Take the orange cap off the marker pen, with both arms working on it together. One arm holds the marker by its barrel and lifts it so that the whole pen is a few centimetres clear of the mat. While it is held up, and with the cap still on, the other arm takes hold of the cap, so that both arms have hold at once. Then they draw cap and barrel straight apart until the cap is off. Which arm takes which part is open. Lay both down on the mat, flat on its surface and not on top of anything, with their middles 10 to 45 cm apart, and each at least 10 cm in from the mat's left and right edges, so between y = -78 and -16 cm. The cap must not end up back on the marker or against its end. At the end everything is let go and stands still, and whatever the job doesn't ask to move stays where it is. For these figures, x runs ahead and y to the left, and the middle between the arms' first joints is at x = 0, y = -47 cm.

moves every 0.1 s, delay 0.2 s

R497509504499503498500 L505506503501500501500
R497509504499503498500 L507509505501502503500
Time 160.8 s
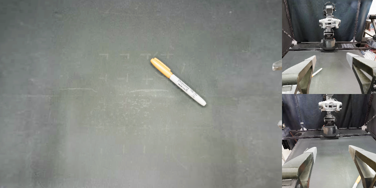C574 R541606280400501501501500600062 L456601286600496499499496400062

R495516506497505496500 L512516509502503505500
R496512503497503496500 L510515508504503505500
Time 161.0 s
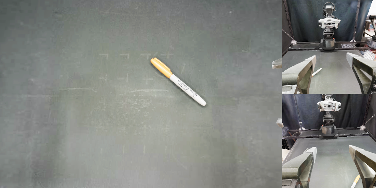C574 R541607281400501503503499600062 L457601286600497499499495400062

R493525508495507493500 L520526512507506508495
R490537515495511490500 L529537516508509511495
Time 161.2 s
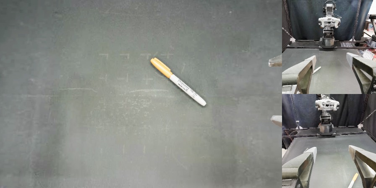C574 R540609282400503505505499600062 L459604288600499498498493400062

R487548518493515488493 L536544522507511512494
R487552521492517487493 L539546524505511513500
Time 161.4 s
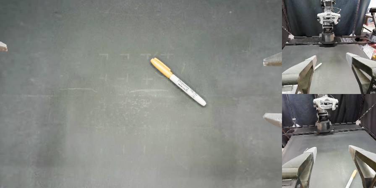C574 R539613284401507510510500600062 L462610290600505495495497400059

R488554521493517486493 L540546524504512513495
R489554521495517486500 L540545525505512513500
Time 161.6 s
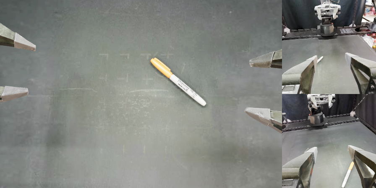C574 R537621288403515518519504598058 L468619294598514489489499401056

R488552519495517486495 L540545526506511512495
R487548517495517488500 L540545527506511512500
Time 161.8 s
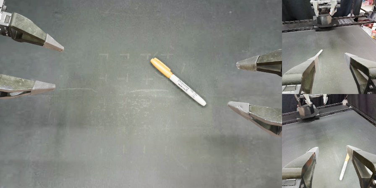C574 R535631292407525528530505595054 L475628298595524482482499402053

R487548516494517489495 L539546526506511512495
R487549515494516489500 L539545527506511512500
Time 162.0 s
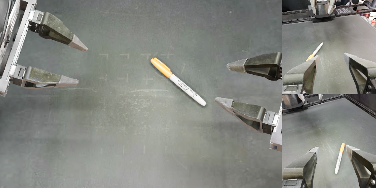C574 R533642296414534537540504591051 L482638302591533477475499403050

R489545512495515490495 L536542525505510511495
R490540512496514491500 L534538524505509510500
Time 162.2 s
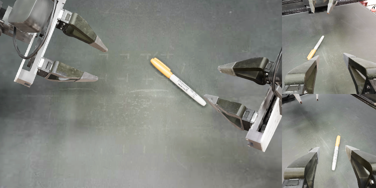C574 R532651299421543544550503586049 L488647306586542471468500405048

R492532509496512493500 L529530520505507507500
R493526508496511495500 L524523518505505505500
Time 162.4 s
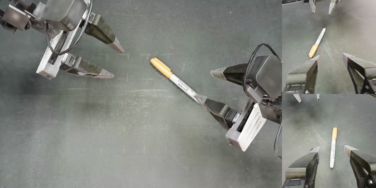C574 R530660301429550549558501582046 L494656310580550467462498407045

R494517506497508497500 L518512514504504503500
R495510505498506499500 L515504511503503502500
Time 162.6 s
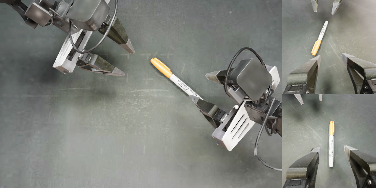C574 R530667302435555553563499578045 L498663313576555464459498409044

R496502504499504501500 L511497507
R497498503 L507492505502500498500
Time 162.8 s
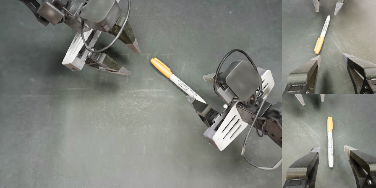C574 R529671303439558555566498575045 L501667315573558463456497410044

R496495502 L505490503502500497500
R496494501 L505489503502500497500
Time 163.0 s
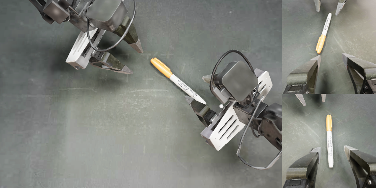C574 R529672303441559556567498574045 L501669315571559462456497410044

R496494501 L506489503502500497500
R496493501 L505488503502500497500
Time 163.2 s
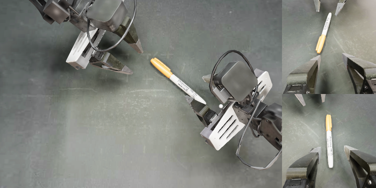C574 R529672303441559556568498574045 L501669315571559462455497411044

R497494501 L504490502501500497500
R498495501 L504490502
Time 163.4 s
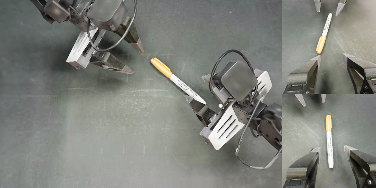C574 R529672303441558556568498573045 L502669316571559463456497410044

R498497501 L503492501
L501495501
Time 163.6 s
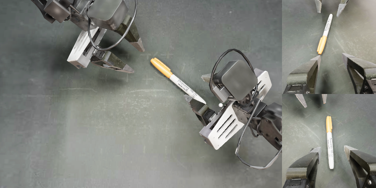C574 R529671303441558556568499573045 L502668316572559463456498410044

L501496500
L500498500
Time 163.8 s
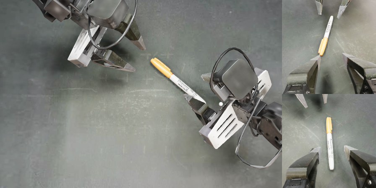C574 R528671303441558556568499573045 L503667316573558463456498410044

hold
hold
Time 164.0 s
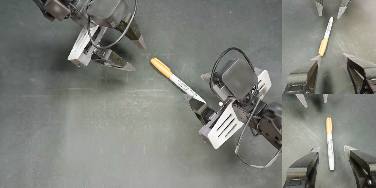C574 R528671303440557556568499573045 L503666316573558463456499410044

hold
R497510501
R493521502500499499500
R493526503
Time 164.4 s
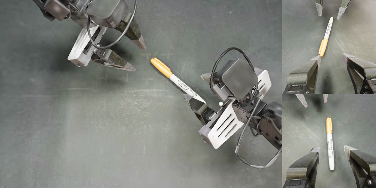C574 R528671303440557556568500573045 L503666316573558463455499411044

R495525504
R497519503501498499493
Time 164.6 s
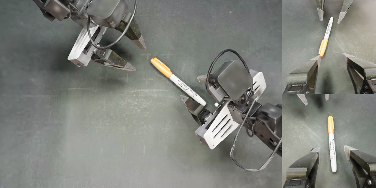C574 R527674304440557556568500573045 L503666316573558463455499411044

R499514502501498499493
R500508502501499499460
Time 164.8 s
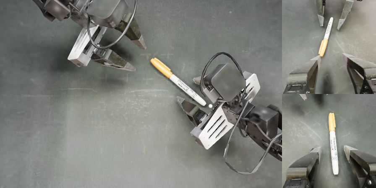C574 R525678304440558555568500574044 L503666316573558463455499411044

R501506501500500499461
R502506499500500498476
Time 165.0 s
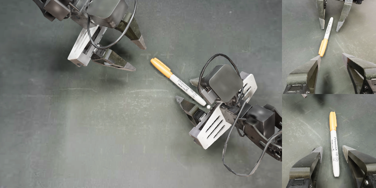C574 R525680305439557555567500574032 L503666316573558463455499411044

R503506498500499497490
R504506498500499497490
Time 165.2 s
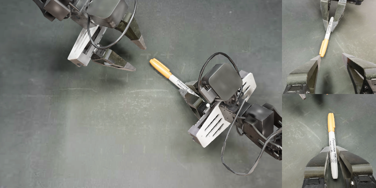C574 R524679305439556556567500574011 L503666316573558463455499411044

R504506498499499498490
R503498498500496498490
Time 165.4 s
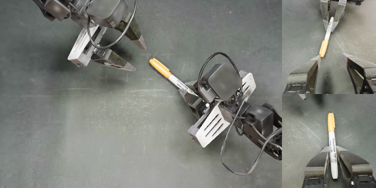C574 R524679305439556556568500574011 L503666316573558463455499411044

R503490498500492498490
R503477498500486498490
